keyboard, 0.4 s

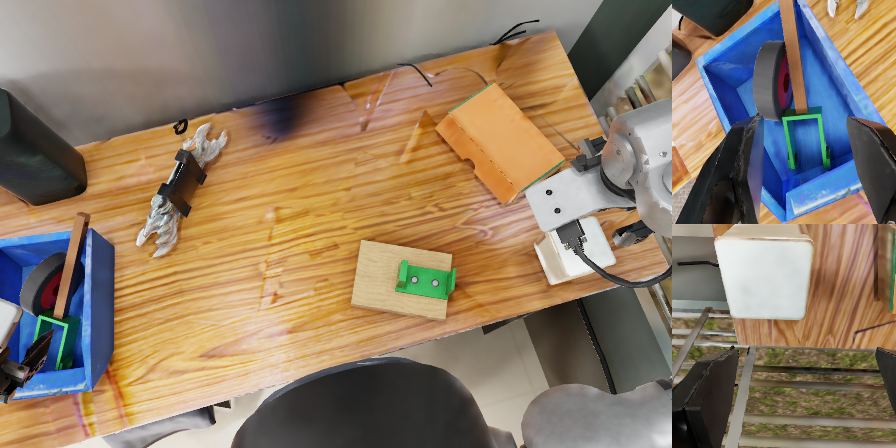R 298 572 212, 24 97 5, -29 2 96, 77. L -322 570 76, 3 77 64, 90 25 -35, 46. Camera 698, 0 95 31, 100 0 0

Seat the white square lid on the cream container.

R> r1 w1 x1 L> x1
